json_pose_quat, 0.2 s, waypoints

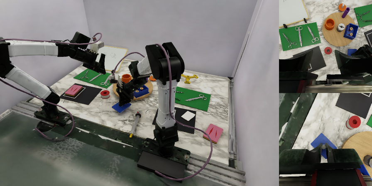R 181 -1 61, -31 70 -65, 91 42 3, 16. L 283 177 175, 75 -26 -61, -30 -95 3, 87. Camera -473 -370 673, 75 29 -59, 37 -93 0
{"right": {"position": [0.181, -0.001, 0.061], "rotation": [0.346, -0.483, -0.769, -0.234], "gripper": 0.016}, "left": {"position": [0.283, 0.177, 0.175], "rotation": [0.081, 0.887, -0.130, 0.436], "gripper": 0.087}}

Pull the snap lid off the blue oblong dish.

{"right": {"position": [0.180, -0.001, 0.041], "rotation": [0.344, -0.489, -0.768, -0.230], "gripper": 0.000}, "left": {"position": [0.286, 0.172, 0.187], "rotation": [0.092, 0.881, -0.135, 0.444], "gripper": 0.088}}
